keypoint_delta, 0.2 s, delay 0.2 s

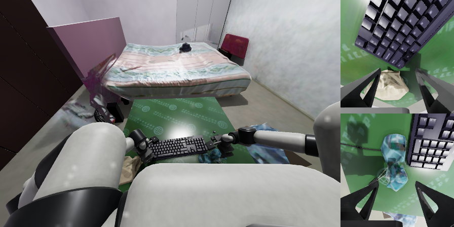R 291 617 285, -9 100 -3, -25 1 97, 88. L -163 648 265, 2 100 1, 70 -1 -71, 83. Base. Camera 695, -1 71 71, 100 1 0

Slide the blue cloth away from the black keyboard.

R496499490505500497494499503 L501501499504498495498500502 B500500500
